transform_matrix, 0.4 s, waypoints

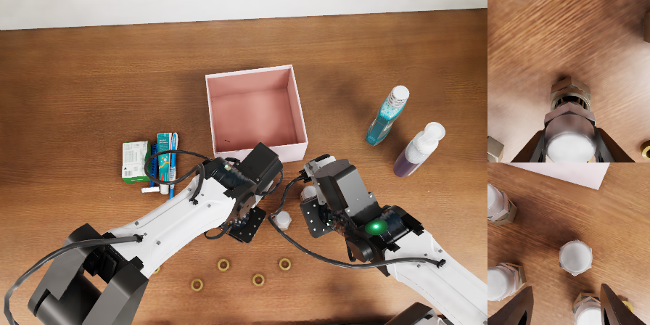R 257 -117 87, 46 19 -87, 38 -93 0, 44. L 224 42 58, 1 -1 -100, -55 -84 0, 31. Camera 18 17 894, 37 0 -93, -4 -100 -2
right matrix: 0.803 0.379 0.459 0.257 0.330 -0.925 0.187 -0.117 0.496 0.001 -0.869 0.087; gripper: 0.044
left matrix: 0.838 -0.546 0.014 0.224 -0.546 -0.838 -0.012 0.042 0.018 0.002 -1.000 0.058; gripper: 0.031

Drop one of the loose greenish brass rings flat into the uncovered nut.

right matrix: 0.804 0.379 0.459 0.257 0.330 -0.925 0.188 -0.117 0.496 0.000 -0.869 0.087
left matrix: 0.954 -0.299 0.001 0.225 -0.299 -0.954 -0.008 0.042 0.003 0.007 -1.000 0.051; gripper: 0.019
